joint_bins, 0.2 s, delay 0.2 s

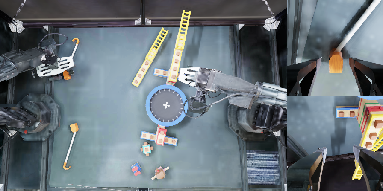R joints -18 -11 23 -16 76 -92, 151 -196 171, 27 -7 -96, 21 98 -1, 44. L joints 61 -6 52 -2 46 -46, 187 348 18, -6 0 -100, 30 -95 -2, 48. Camera 0 -7 853, 11 1 -99, 0 -100 -1

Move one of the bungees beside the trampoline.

128 128 128 128 128 128 186 127 129 127 129 129 127 28
